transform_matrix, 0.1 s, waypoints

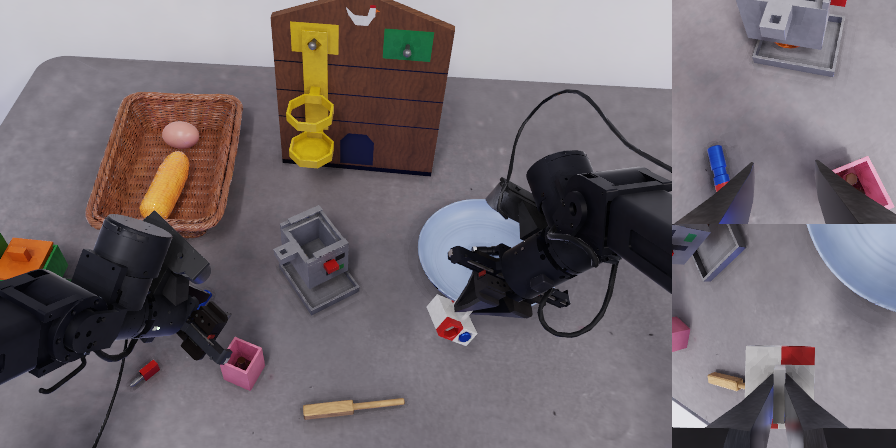R 290 -132 103, 3 55 -83, 7 -83 -55, 6. L 270 164 89, 54 -37 -76, -62 -78 -7, 35. Camera -131 -16 743, 64 5 -77, 9 -100 0
right matrix: 0.997 0.074 0.033 0.290 0.043 -0.831 0.555 -0.132 0.068 -0.551 -0.831 0.103; gripper: 0.006
left matrix: 0.567 -0.623 0.539 0.270 -0.508 -0.779 -0.366 0.164 0.648 -0.067 -0.759 0.089; gripper: 0.035

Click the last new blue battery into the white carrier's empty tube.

right matrix: 0.944 -0.300 0.135 0.301 -0.322 -0.762 0.562 -0.122 -0.066 -0.574 -0.816 0.101; gripper: 0.000
left matrix: 0.693 -0.407 0.595 0.269 -0.315 -0.913 -0.257 0.218 0.648 -0.009 -0.761 0.061; gripper: 0.036
